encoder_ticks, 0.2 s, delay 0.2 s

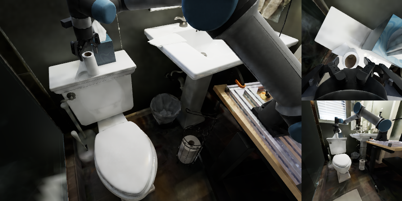R joints -219 -35 46 -112 -91 4, 765 -446 893, 13 -12 -98, -68 -73 0, 85. Camera 565 273 1275, -11 -68 -72, -99 16 0
-441,1654,2572,779,1016,2097,85

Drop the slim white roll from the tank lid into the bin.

-441,1654,2574,779,1016,2097,45
